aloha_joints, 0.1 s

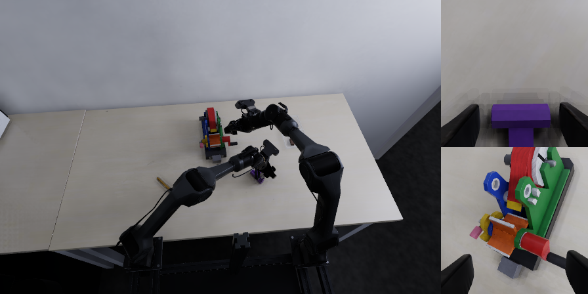R joints 18 116 -91 41 47 -28, 444 -42 181, 30 61 -74, 49 -76 -42, 78. L joints -54 146 -118 -1 40 0, 353 -181 17, 28 -37 -89, -80 -60 0, 69. Camera -173 20 1005, 54 0 -84, -2 -100 -1
[-0.942, 2.543, -2.054, -0.022, 0.692, 0.000, 0.69, 0.317, 2.021, -1.596, 0.723, 0.824, -0.494, 0.78]

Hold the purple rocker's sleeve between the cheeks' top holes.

[-0.943, 2.542, -2.053, -0.022, 0.697, 0.000, 0.70, 0.317, 2.021, -1.596, 0.723, 0.824, -0.494, 0.78]
